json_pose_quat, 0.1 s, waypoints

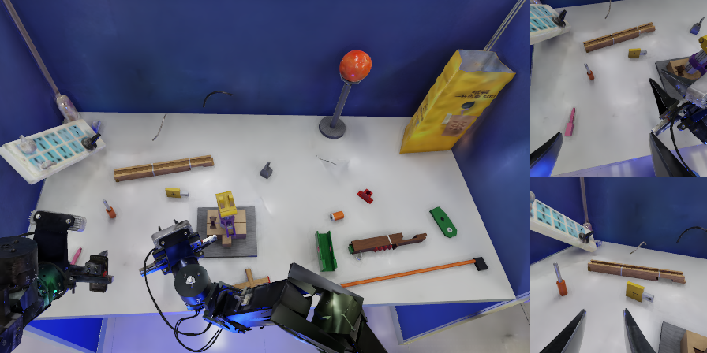R 342 144 108, 89 44 -11, 44 -90 1, 31. L 239 262 237, 71 -12 -69, -17 -99 -1, 71. Camera -2 9 853, 54 -10 -84, -6 -99 8
{"right": {"position": [0.342, 0.144, 0.108], "rotation": [0.147, -0.725, -0.173, -0.651], "gripper": 0.031}, "left": {"position": [0.239, 0.262, 0.237], "rotation": [0.031, 0.916, -0.079, 0.393], "gripper": 0.071}}

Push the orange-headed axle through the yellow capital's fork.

{"right": {"position": [0.390, 0.243, 0.081], "rotation": [0.235, -0.714, -0.310, -0.582], "gripper": 0.032}, "left": {"position": [0.243, 0.265, 0.234], "rotation": [0.026, 0.917, -0.061, 0.393], "gripper": 0.072}}
